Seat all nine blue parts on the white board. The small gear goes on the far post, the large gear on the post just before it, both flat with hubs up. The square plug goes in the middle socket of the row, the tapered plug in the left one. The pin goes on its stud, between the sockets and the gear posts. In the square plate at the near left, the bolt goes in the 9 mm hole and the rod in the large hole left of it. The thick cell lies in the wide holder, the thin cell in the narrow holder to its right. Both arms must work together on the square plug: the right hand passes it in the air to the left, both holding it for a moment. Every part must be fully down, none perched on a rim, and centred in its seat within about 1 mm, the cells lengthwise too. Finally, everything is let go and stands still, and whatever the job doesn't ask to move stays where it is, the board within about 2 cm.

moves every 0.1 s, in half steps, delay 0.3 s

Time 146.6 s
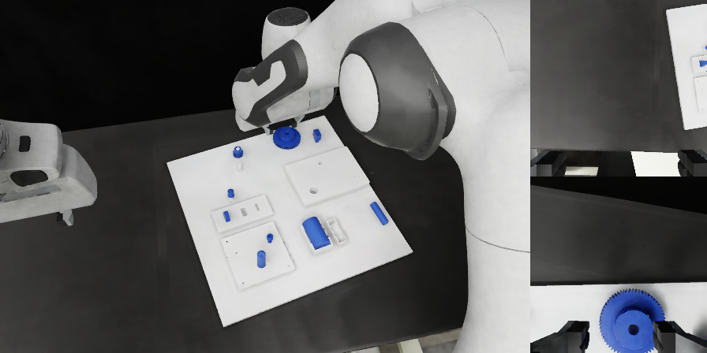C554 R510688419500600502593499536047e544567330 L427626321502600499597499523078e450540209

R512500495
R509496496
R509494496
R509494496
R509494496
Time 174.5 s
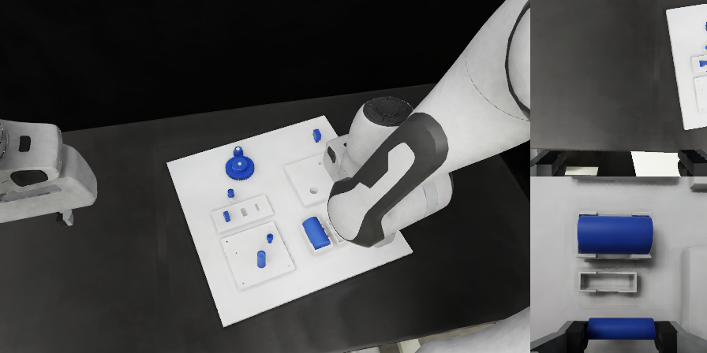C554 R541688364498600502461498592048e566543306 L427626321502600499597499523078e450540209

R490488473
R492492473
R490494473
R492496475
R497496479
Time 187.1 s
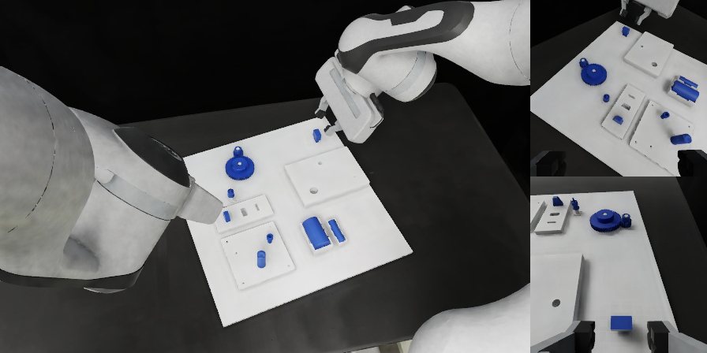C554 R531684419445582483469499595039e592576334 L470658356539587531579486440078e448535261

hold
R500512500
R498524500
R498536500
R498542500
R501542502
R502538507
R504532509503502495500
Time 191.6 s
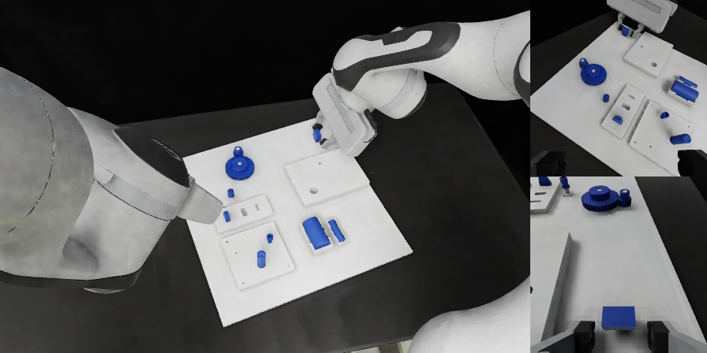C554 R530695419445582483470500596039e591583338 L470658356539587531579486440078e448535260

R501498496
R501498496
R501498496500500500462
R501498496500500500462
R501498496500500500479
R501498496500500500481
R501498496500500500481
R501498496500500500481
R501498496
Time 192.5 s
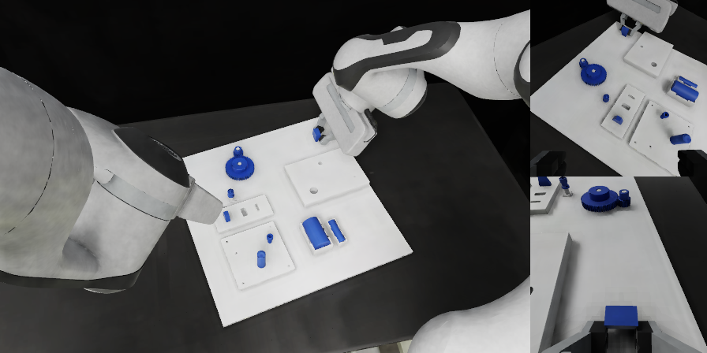C554 R530695419445582483471500596019e591583337 L470658356539587531579486440078e448535260

R501500494
R501500494
R501500494
R501500496
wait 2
R501488496 L509500506502506499500
R499476496 L518500511507514496500
R487464476500498500490 L535504525514524493500
R474456456498496501490 L549508543518530492500
R456454435 L560518558518532492500
R448458421499496504490 L566532566517530496500
R447462416 L567544569515526498500
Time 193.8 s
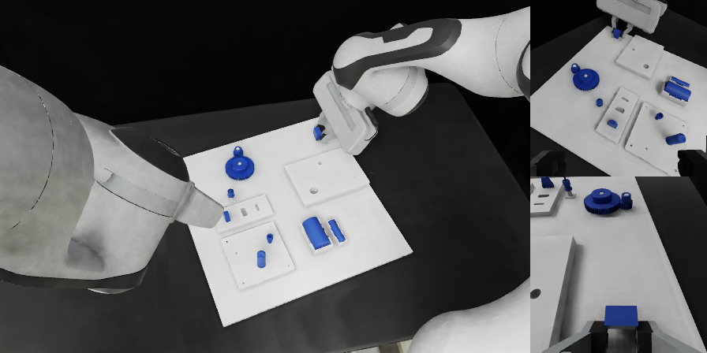C554 R530692418446582483470500595019e591580336 L473658355544584531573486433078e449536261

R448468411499498504490 L565554568513526499500
R448472411 L564562566513524499500
R448472411500498502490 L561562567506524500500
R465478435 L544552554504516501500
R479482462 L527542542501510502500
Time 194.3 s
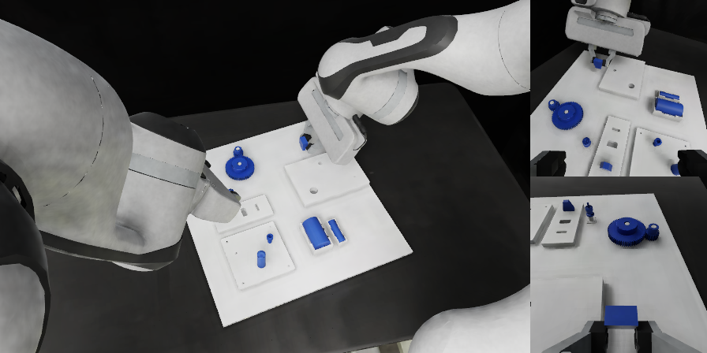C554 R521687405447582481466500594019e590572332 L484659363555578531558491419078e454538268

R494484484 L514530528501506504500
R497486497499504504490 L505524520
R496488501499504506490 L504518516
R493490502499504506490 L505518514
R491490502499502506490 L505518514
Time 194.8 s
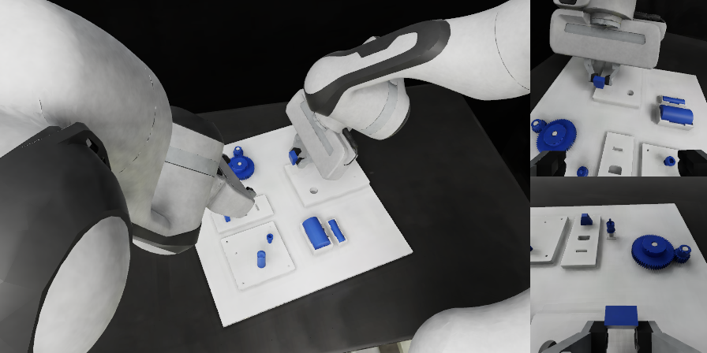C554 R516685395449583480464500593019e588566329 L490664369558577528552492415078e459542276

R489490501499502506490 L505518514
R489490501499502506490 L503518513
R489490501499502506490 L503520513
R489490501499502506490 L503518511
R489490501499502506490 L501518511
R491492502499502506490 L501516511
R496494501 L501514511
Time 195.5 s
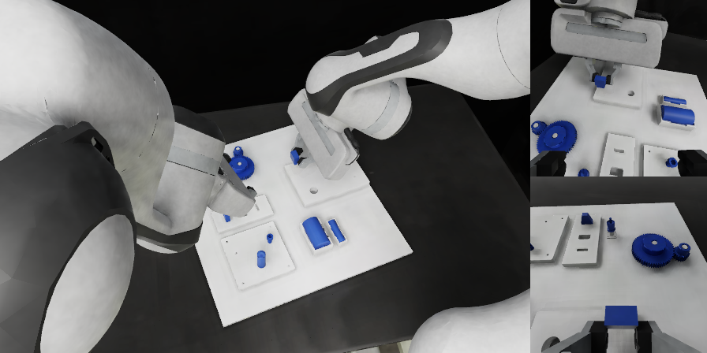C554 R517685395448583480465500594019e588566328 L490665369558577528552493415078e459543276

L501514511
L499514510
L500514508
L500514508
L500514508
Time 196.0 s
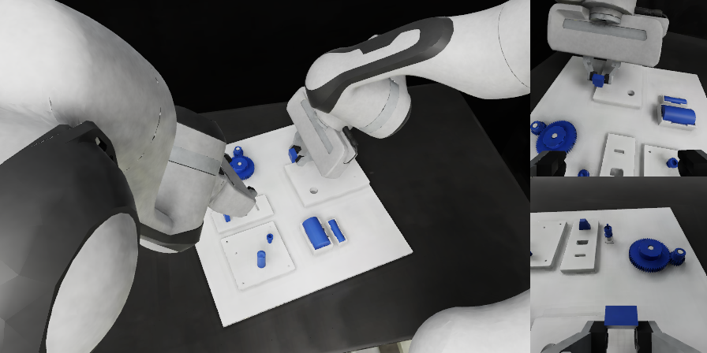C554 R516684396447582481466500594019e589566328 L490665369558577528551493415078e460543277

L500514508
L500514508
L500512508
L500510508
L499504506
L499502504
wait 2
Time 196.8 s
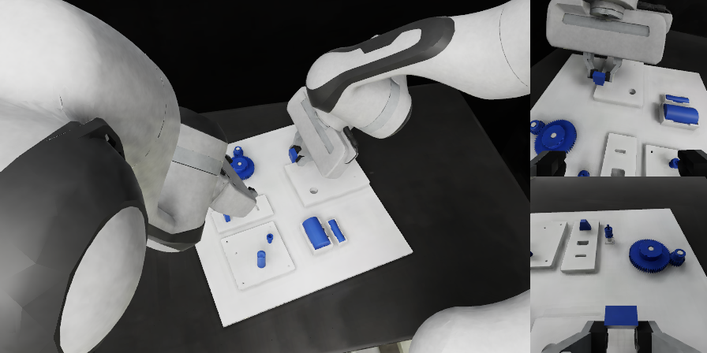C554 R516684395446582481466500594019e589566328 L491667370557577528551492415078e460544278

hold
L498500501e498500501
L496506499e492502506
L495514495500500502500e485502511
L494520492497502503500e477504517
L492524492497502505500e468506521
L490522491496502507500e459506523
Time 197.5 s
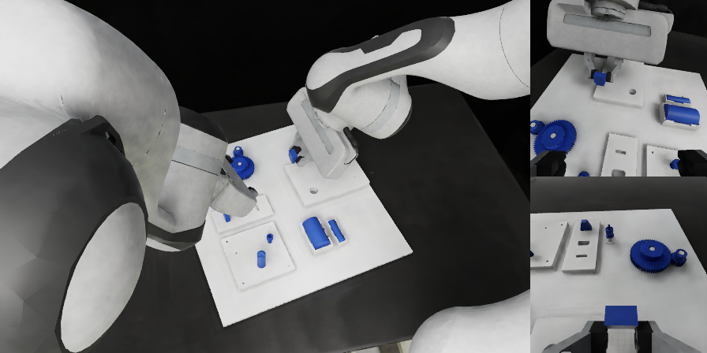C554 R516684395446582480466500594019e589566328 L491667370558577527552492415078e459544279

L491514494498500508500e453504521
L494504499e449504516
L496494501501500504500e448502512
L497486505501498502500e449500508
L494482507501496502500e454500503
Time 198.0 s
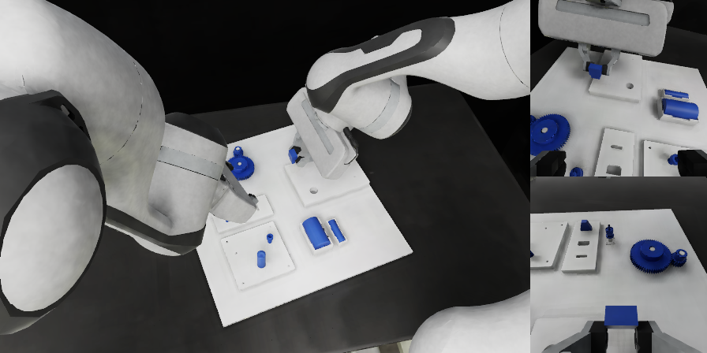C554 R516684395446582480466500594019e589566328 L491670369558578525551490414078e453545283

L494484507501496502500e461500500
L493490502e473500499
L494498499e485500500
L495504495497496505500
L495506495497496505500
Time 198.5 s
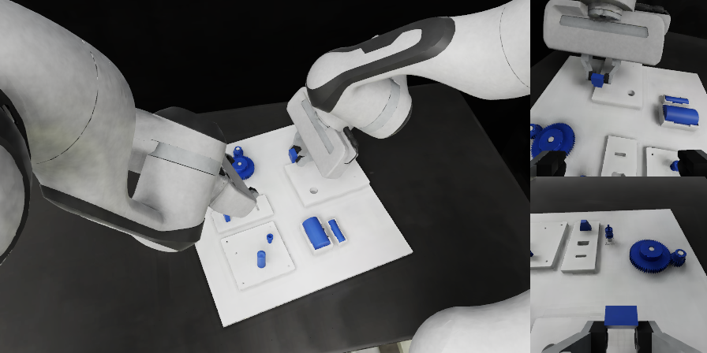C554 R516684395446582480466500594019e589566328 L491667371559576527550492414078e444545284

L496508493497496505500
L495508495497496505500
L493508494497496505500
L493508494497496505500
L493508494497496505500
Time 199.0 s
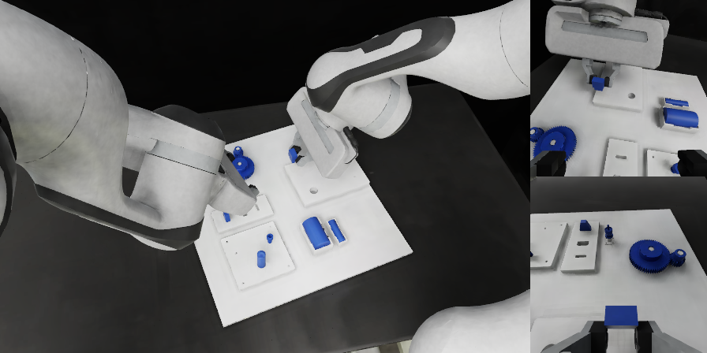C554 R516684395446582480466500594019e589566328 L492666371560575528550492413078e442545284

L493506494497496505500
L493506494497496505500
L493506494497496505500
L495506495497496505500
L495504495497496503500
L495504495497496503500
L495504495495496503500
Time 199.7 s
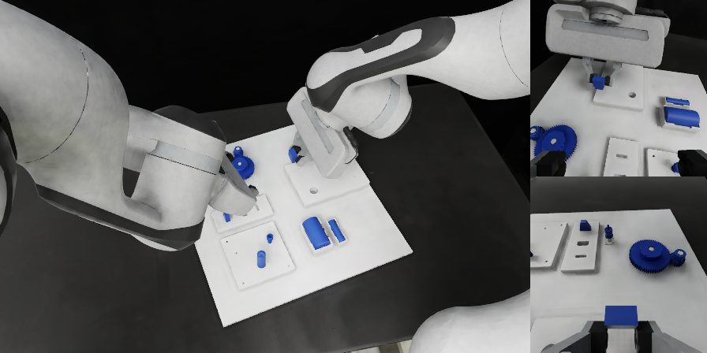C554 R516684395446582480466500594020e589566328 L491666371559576528550493414078e442545284

L495504495497496503500
L495504495497496503500
L495504495497496503500
L495504495495496503500
L495504495495496503500
L498504493
L498504493
L497502495e474504506
L497502495e445512513
L495504495e423520520
L493506494e412528523
L494510492e407534526
L498512491496496499500e405540526
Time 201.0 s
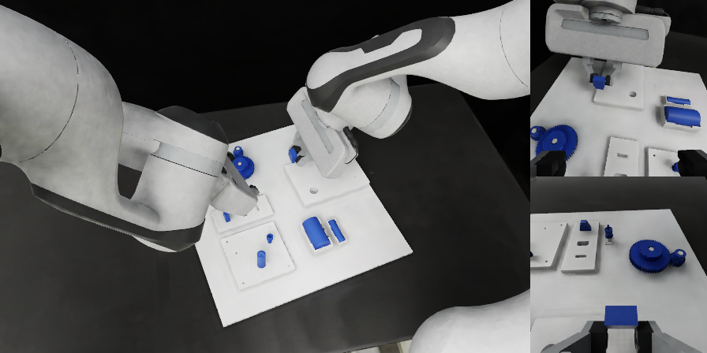C554 R516684395446582480466500594020e589566328 L491666371558577528550494414078e438546285

L502512490494496499500e405546524
L505512489494496499500e404550521
L505512487495496497500e409550516
L504512484495496497500e418548512
L504514483495494497500e436540509
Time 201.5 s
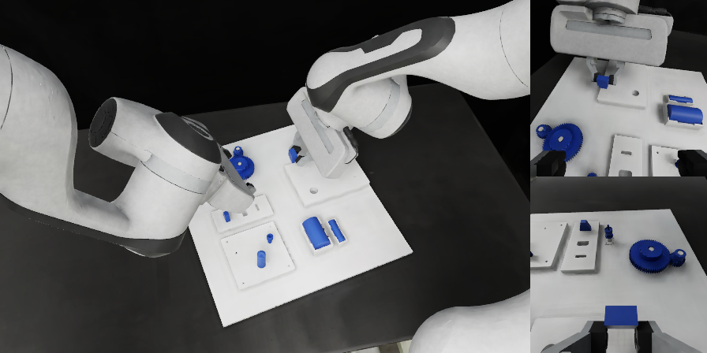C554 R516684395446582480466500594020e589566328 L490665372557577528550495413078e423551288

L505514481493494496500
L505514481493494496500
L505516481494496499500
L505516481494496500500
L503514480496496501500
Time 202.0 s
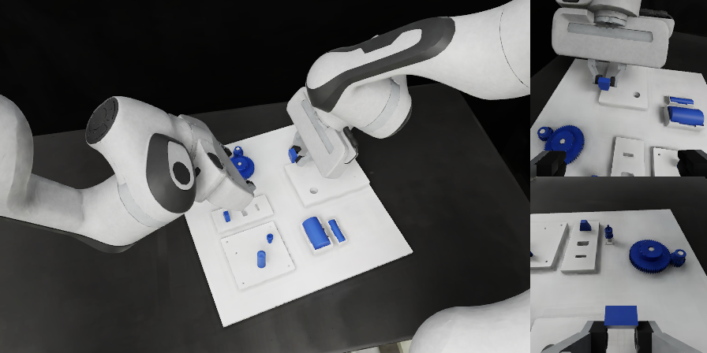C554 R516684395446582480466500594020e589566328 L490665373558577528550495413078e410558290

L502514482496496501500
L502514482496496501500
L503514480494496500500
L503514480494496500500
L503514480493498502500
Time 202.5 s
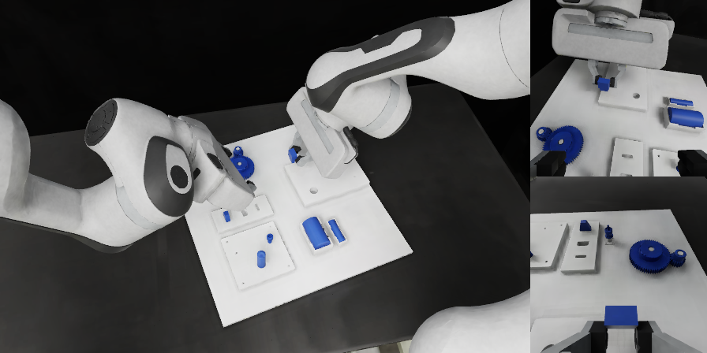C554 R516684395446582480466500594020e589566328 L490665373558576529550494414078e409559290

L502514482495498503500
L502514482495498503500
L502514482495498503500
R494492492 L507520481496500501500
R488484483 L509526482498504500500
R473480458500498500490 L514536485502508499500
R462480437500496498490 L517542490505510497500
R468484432 L517542492505510497500
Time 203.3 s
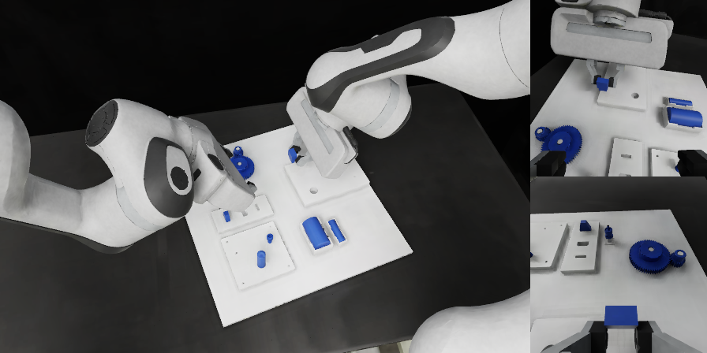C554 R515683395446582480465500594020e589566328 L491665372558576528550494413078e408560290

R474490432 L518542494505510497500
R482496440503504497490 L517538496505510497500
R487498445503506497490 L516534500505510497500
R489500452503506497490 L514530501504510499500
R494500459503508497490 L513528505504508499500
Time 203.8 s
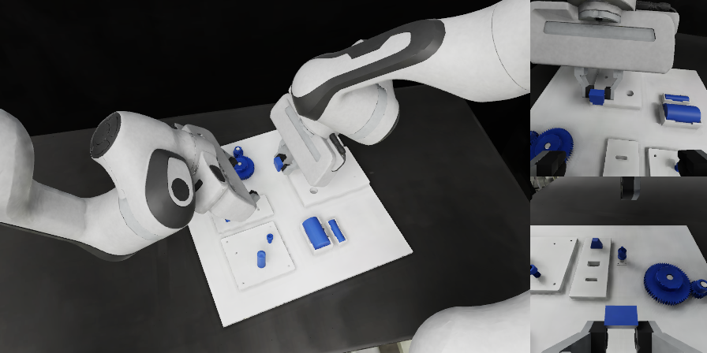C554 R508682387446581477460500592020e588564327 L492669370561574527546495411078e406564293

R498498467503508497490 L511524505504506499500
R501500471501508496490 L511524505504506501500
R502502476501508496490 L509524504504506501500
R502506478503508497490 L509524504502506500500
R500508477503508497490 L510524502
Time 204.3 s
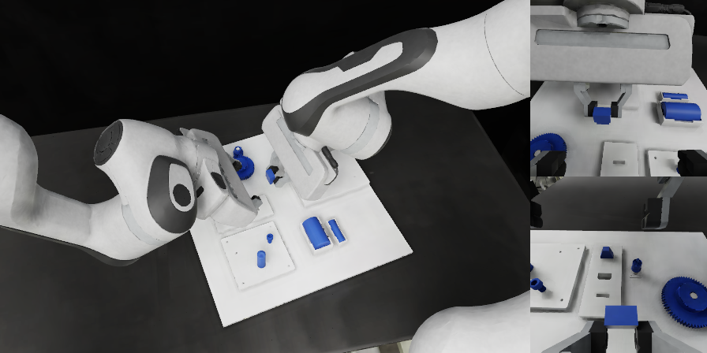C554 R504683381446581476459500591020e587563327 L494672370563573527542497409078e404568295

R499508479503508497490 L510524502
R498504483503506497490 L508522502
R499502487501506496490 L507520504
R502500490501508496490 L505518503
R504500493501508496490 L505516503
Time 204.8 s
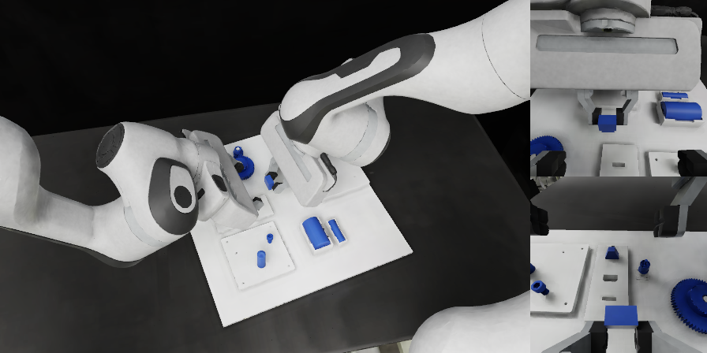C554 R504684379447581477459500591020e587563327 L495673370564572526541497409078e403570296

R504500493501508496490 L505516503
R504500493503508497490 L506516501
R504500493503508497490 L506516501
R504500493501508496490 L506516501
R504500491500508498490 L504516501
R504500491500508498490 L503516503
R504500491500508498490 L503514503
R504500491500508498490 L503512503
R504500491500508498490 L503512503
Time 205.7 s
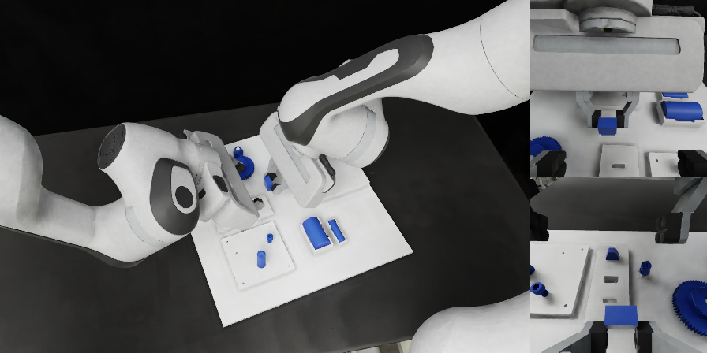C554 R503684378447581477459499591020e586563327 L495674370564572526540497408078e403571297

R504500491501506496490 L504512501
R504498493 L504510501
R505496497 L502506500
R504496499 L501506502
R502496500 L500506502
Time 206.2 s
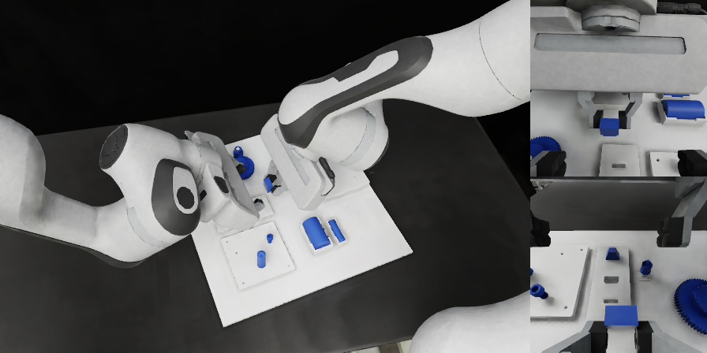C554 R503685377446581478461500592020e586563327 L495675370564572526540497408078e404571298

R502496500 L500506502
R502496500 L502506500
R502496499 L502506500
R502496499 L502506500
R502496499 L502506500
R502496500 L502506500
R502496500 L502504500
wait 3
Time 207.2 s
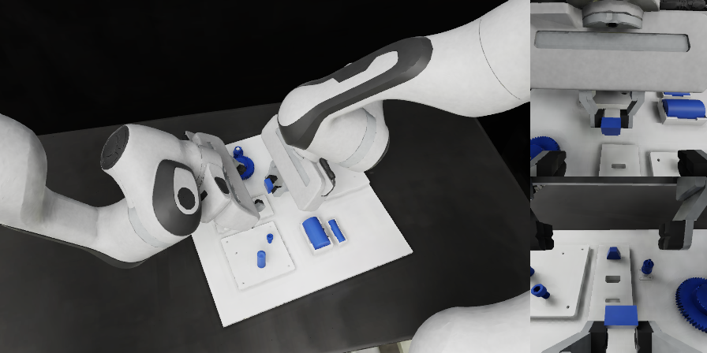C554 R503685377447582478462500592020e586562326 L496675370564572526540497408078e404571298

hold
hold
hold
hold
hold
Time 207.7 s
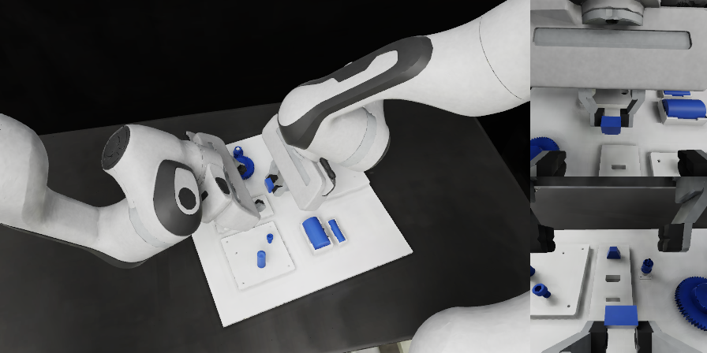C554 R504684377447582478462500593020e586562326 L496675371564572526539498408078e404571298

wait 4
L507506506502502499486
L515514512504502499486
L522520518
L528522521502500499506
L528520521
L524518518
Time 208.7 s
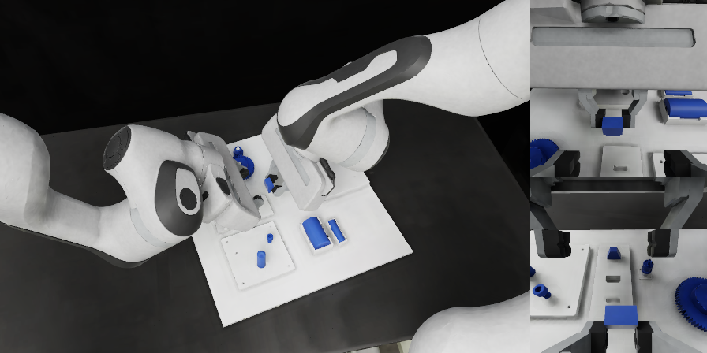C554 R504684377447582479462500593020e585561326 L496676371564572526539499408061e405572299

L515512514
L511510513501500496500
L509508515
L511510515
L513510516502500499500
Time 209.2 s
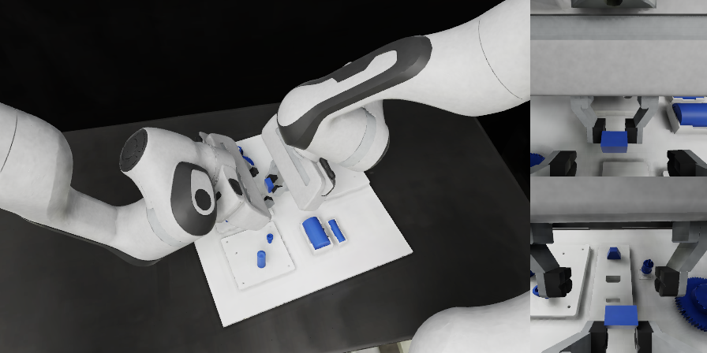C554 R504684377447582479462500593020e585561326 L501680374564572526538500408064e408576304

L512508511
L508504508
L505500505
L501498504
L499498504
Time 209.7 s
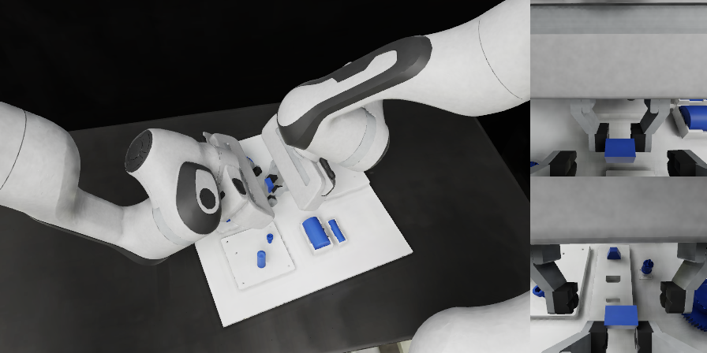C554 R504684377447582479462500593020e585561326 L502682376565571527538500408064e409578305

hold
hold
hold
hold
L500500500500500498460
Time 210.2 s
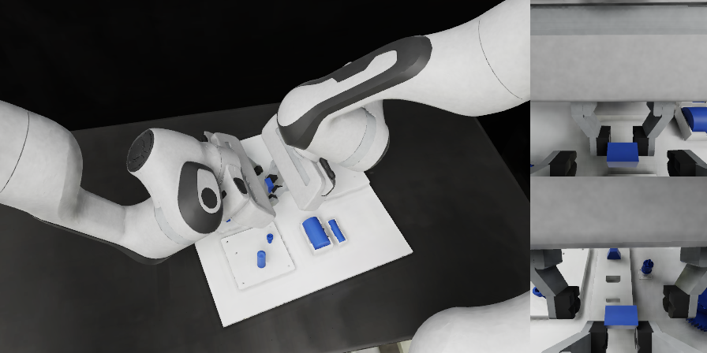C554 R504684377447582479462500593020e585561326 L503682376565571527538500408064e409579306

L500500500500500498460
L500500500500500498460
L500498500500500500474
L498498500500500500481
L498498500500500500481
L498498500500500500481
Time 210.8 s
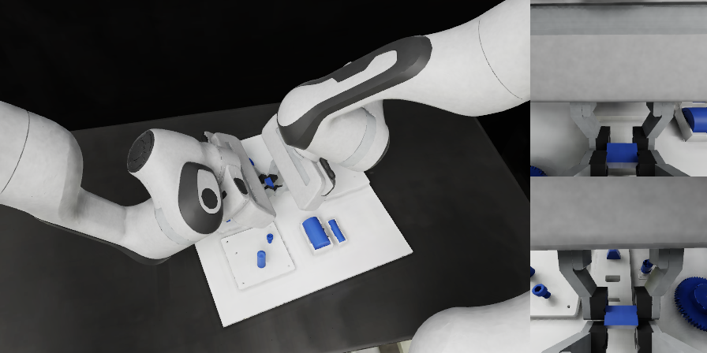C554 R504684377447582479462500593020e585561326 L503682376565571527538501408019e409579306

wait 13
R500500500500500502531
R500500500500500502531
R500500500500500502529
R498500500500500502508 L503498497
R498500500 L507500496
R498500500 L507500496
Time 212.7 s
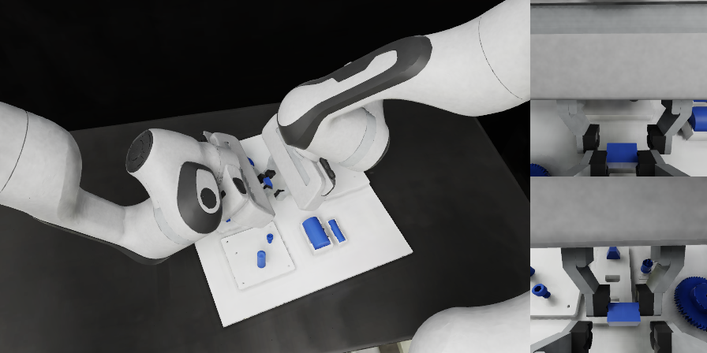C554 R504684377447582479462500593047e585561326 L502682377565571528539501408019e409579306

L505502495
R498500500 L505502495
R500500500 L505502495
L505502495
L505502495
R509486504 L505502495
R517472506 L505502495
R535460515 L503502497
R553450520
R564456522 L488500491
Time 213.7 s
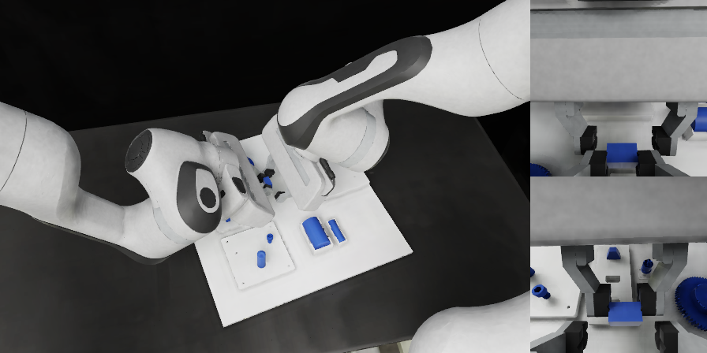C554 R504684377447582479463500593050e586561325 L502681377565570528539501408019e408579306

R565462521 L475500483
R547474512 L457506475
R526482502 L446508470
R511486497501496496500 L444508469
R503488495501494496500 L452508471
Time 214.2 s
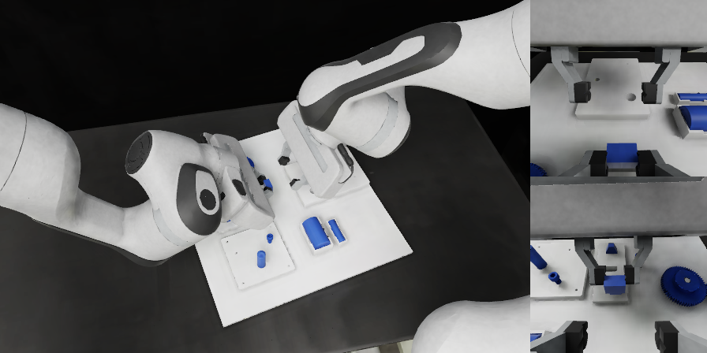C554 R512679381445581479464499593050e590559322 L502682375565571527538500407019e408579305

R505488495501496496500 L463504476
R507490498 L477502484
R507490498 L486502488
R507490498 L489506493
R507490498 L487508493500500500490
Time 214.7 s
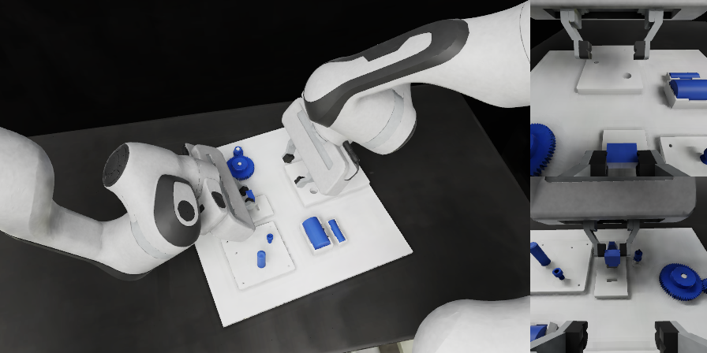C554 R513678382445581479464499593050e591559321 L493684371565571527538500407019e402579302

R507490498 L485512494
R507490498 L481516493
R507492498 L483516494
R505494497 L484514496
R503496497 L488510497
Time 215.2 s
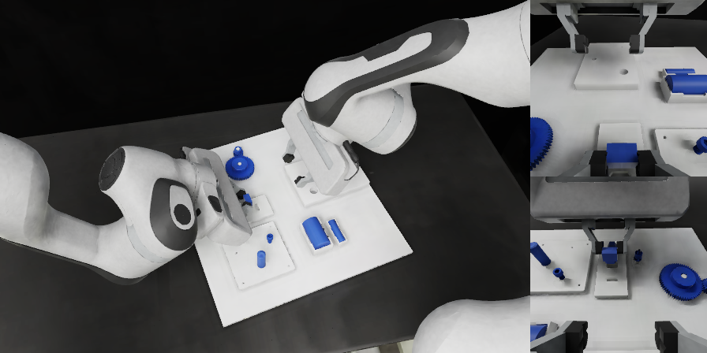C554 R513678382445581479463499593050e591558321 L492685369565572526537500407019e401579301

R501500496 L490508499
R501502496 L490506499
R501502496 L490506499
R501502496 L490506499
R501502496 L490506499
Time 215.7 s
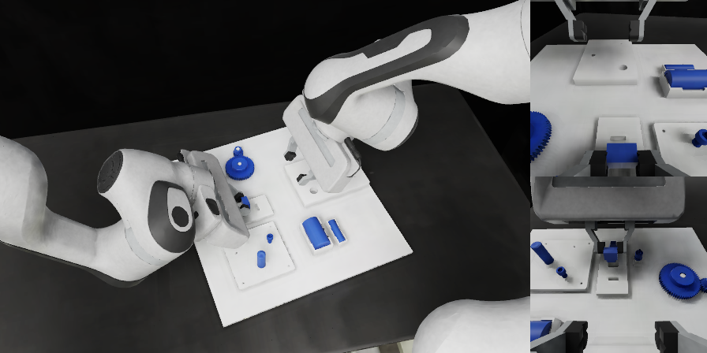C554 R514676382447582479463500593050e590557319 L491686368565572526537500407019e400580301

R501502496 L490506499
R501502496 L492506500
R501502496 L494504500
R501502496
R501502496
R501502496
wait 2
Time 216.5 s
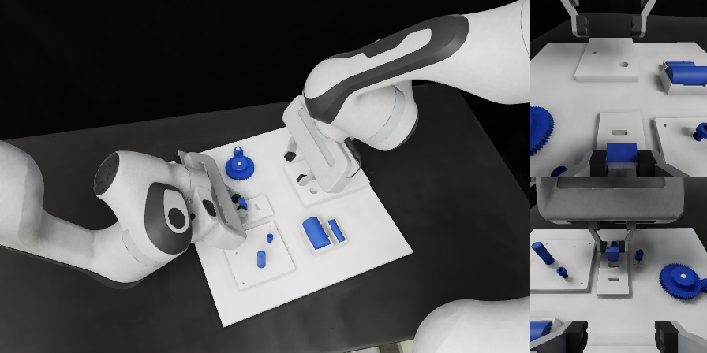C554 R514676382447582479462500593050e590557319 L490687368565572526537500407019e399581300

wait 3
L502508500
L502514500
L504518501
L503522503
L505524505
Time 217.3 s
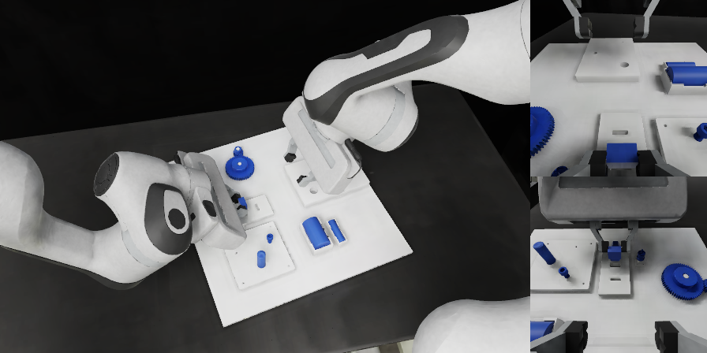C554 R514676381447582479462500593050e589557319 L490687368565571526538500407019e399581300

L506524508
L506520510
L507514512
L505510514
L505510512
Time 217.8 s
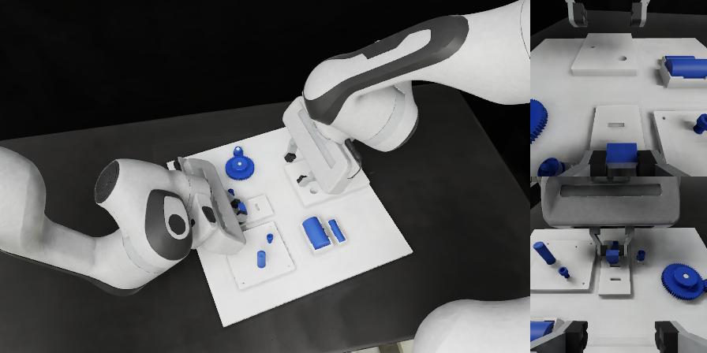C554 R514676381447582479462500593050e589557319 L490690367565571526538500407019e398583301

L503510511
L503510511
L503510511
L503510511
L503510511
L503510511
L502510509
L501510504
L501504502
hold
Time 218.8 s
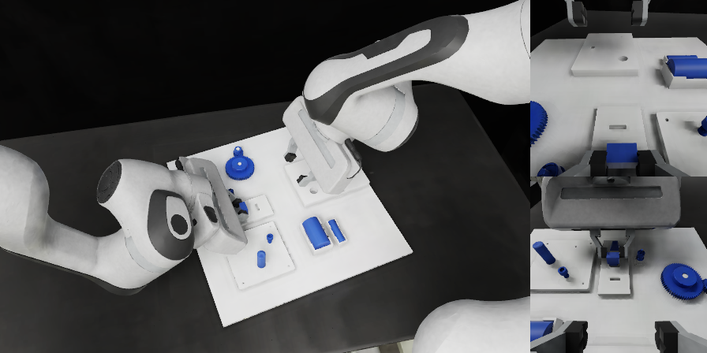C554 R514676381447582479462500593050e589557319 L490691368565571527538501407019e398584302

L501492502
L500492502
L500492500
L500494500
L500494500
L500494500
L500494500
L500494500
L502496500
L504498501
L502498500
L502500500
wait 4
L500498500500500500516
L500498500500500500516
L500498500500500500516
hold
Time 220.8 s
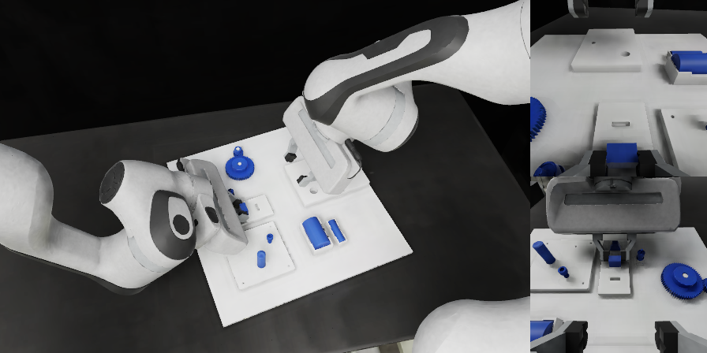C554 R514676381447582479462500593050e589557319 L490693369565572527538500407019e399585303

hold
hold
hold
R503488503500500500529 L493490496
R505476503500500500529 L485482492
